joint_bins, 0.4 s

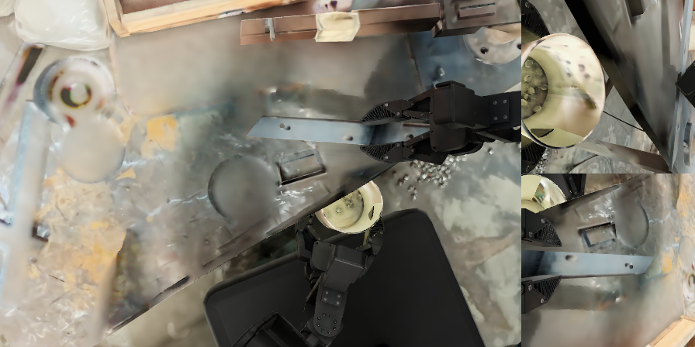R joints 22 -33 17 -126 11 34 47, 288 -83 41, 24 65 -72, 93 -36 -1, 36. L joints 3 23 -73 -68 16 -21 27, 209 -40 -100, 70 -53 -47, -61 -80 -1, 94. Camera 208 134 861, 9 -6 -99, -34 -94 2

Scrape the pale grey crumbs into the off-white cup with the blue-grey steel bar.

109 134 140 160 128 110 127 0 128 128 128 128 128 128 128 123
